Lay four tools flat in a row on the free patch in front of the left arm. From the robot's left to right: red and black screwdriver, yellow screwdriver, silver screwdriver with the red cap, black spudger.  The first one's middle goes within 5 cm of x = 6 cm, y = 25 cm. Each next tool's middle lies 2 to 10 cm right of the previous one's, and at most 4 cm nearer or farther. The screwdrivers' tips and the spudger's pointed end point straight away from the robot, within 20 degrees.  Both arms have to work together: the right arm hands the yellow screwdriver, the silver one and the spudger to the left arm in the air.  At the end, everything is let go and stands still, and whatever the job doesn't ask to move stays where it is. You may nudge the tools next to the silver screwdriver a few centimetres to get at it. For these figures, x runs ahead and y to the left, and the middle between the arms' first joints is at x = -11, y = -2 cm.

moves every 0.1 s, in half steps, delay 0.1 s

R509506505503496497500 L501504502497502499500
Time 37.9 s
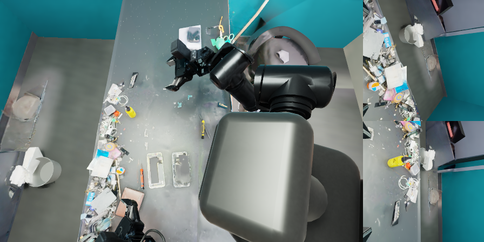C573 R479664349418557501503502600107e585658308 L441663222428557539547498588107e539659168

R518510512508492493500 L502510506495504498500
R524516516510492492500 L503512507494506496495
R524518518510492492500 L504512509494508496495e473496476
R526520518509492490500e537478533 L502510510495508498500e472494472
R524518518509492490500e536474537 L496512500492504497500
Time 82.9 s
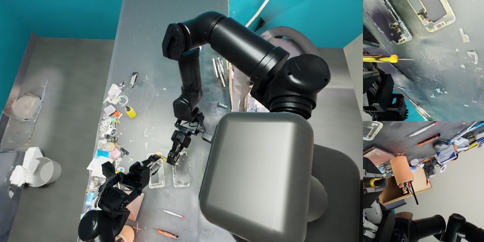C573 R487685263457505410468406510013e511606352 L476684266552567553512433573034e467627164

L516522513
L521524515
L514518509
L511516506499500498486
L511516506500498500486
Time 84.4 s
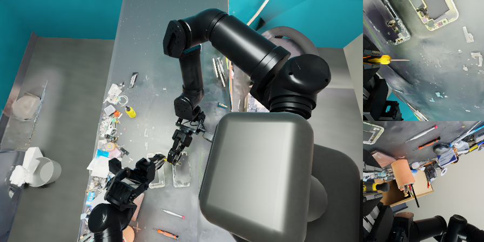C573 R489685264457510410465406506031e512604354 L480688268551569551512435575013e468629165

R512502530515506490500 L493504466491500510490
R510500524512504491500 L496504474492500507490e509500479
R508502520510504492500 L496508474492500507490e512502480
R508506520510504492500 L500512474494498507490
R511508522510504492500 L499514470494498507490
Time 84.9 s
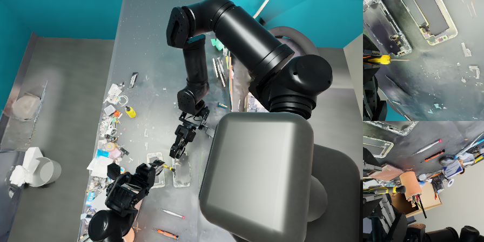C573 R492686270456524413458410497033e514597357 L479689262546576546516442580013e470628161

R511510523510506492500 L501514470494500507490
R513510521512506491500 L499514470494500507490
R513510521512504491500 L501514470492500507490
R513508521510504492500 L502516467492500507490
R511508523510504492500e519486514 L503514469493500505490
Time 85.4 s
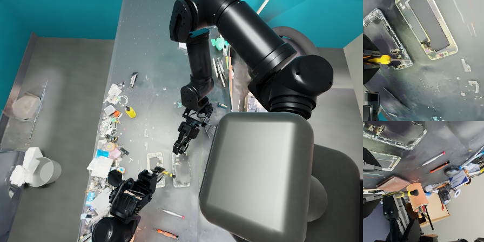C573 R495689274455535418451413490033e516593359 L479692255541581542519447583013e472626156

R513508521512504491500e519488514 L503516469491500506490
R513508521510504492500 L503516469492500507490
R513508521510504492506 L503514469494500507490
R513510521512506491506 L502516467494500507490
R513510521512506491500 L503516469492500507490
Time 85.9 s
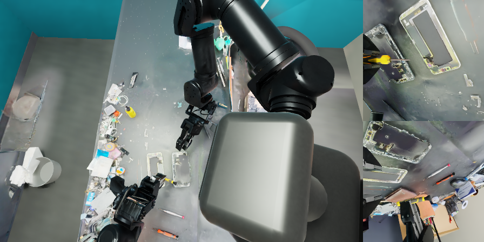C573 R498692279456546423444419484036e519590362 L480695248537585538522452585013e474625151

R514508520510504492500 L503516469491500506490
R513510521510504492500 L503514469491500506490
R513510521510504492500 L502514467492500507490
R514510520512504491500 L505514468494500507490
R514510520512504491500 L503516469493500505490
